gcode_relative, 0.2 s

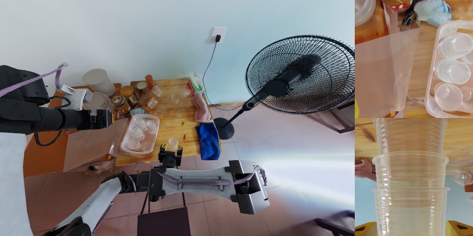R 159 74 110, 84 -18 -52, 19 98 -3, 51. L 238 363 288, 46 -1 -89, -1 -100 1, 94. Camera 46 73 638, 46 -6 -89, -6 -100 3

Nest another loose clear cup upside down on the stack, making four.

T1 G91 G1 X0.0 Y-0.4 Z0.1 A-0.1 B0.0 C0.0 S74.4
T2 G91 G1 X0.0 Y0.0 Z0.0 A0.0 B0.0 C0.0 S93.9
